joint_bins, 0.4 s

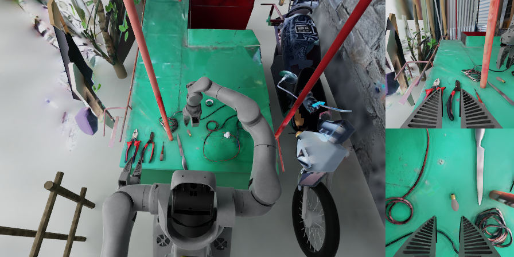R joints 44 -7 -114 -59 -11 48 56, 534 36 80, 6 5 -100, -22 97 4, 48. L joints 139 -3 -18 -147 -16 -10 -12, 263 310 142, 94 0 -35, 0 -100 0, 35. Camera -158 -4 1291, 48 2 -88, 5 -100 1

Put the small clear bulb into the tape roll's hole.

127 132 127 118 100 137 112 103 128 128 128 128 128 128 128 76
